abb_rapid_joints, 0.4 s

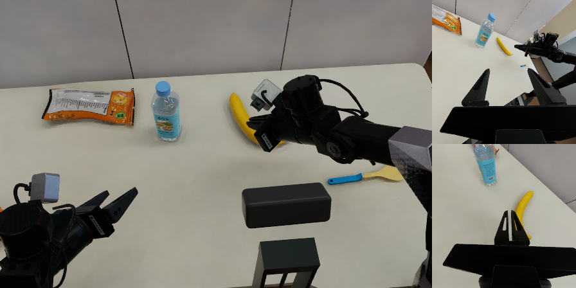R joints 34 110 -73 -1 7 -10, 381 -32 125, 60 56 -57, 73 -68 9, 9. L joints -5 47 -33 5 -31 -31, 181 231 208, 77 -58 -27, -32 -71 62, 81. Camera -180 93 854, 57 -5 -82, -8 -100 0
T_ROB_R: MoveAbsJ [34.1,110.1,-73.2,-0.7,6.5,-10.1], vmax, fine, tool0;
T_ROB_R: g_MoveTo 8.9;
T_ROB_L: MoveAbsJ [-4.9,47.4,-32.6,5.1,-31.4,-30.8], vmax, fine, tool0;
T_ROB_L: g_MoveTo 81.2;

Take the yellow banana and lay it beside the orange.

T_ROB_R: MoveAbsJ [32.8,120.4,-98.0,28.5,3.6,-5.2], vmax, fine, tool0;
T_ROB_R: g_MoveTo 64.0;
T_ROB_L: g_MoveTo 80.8;
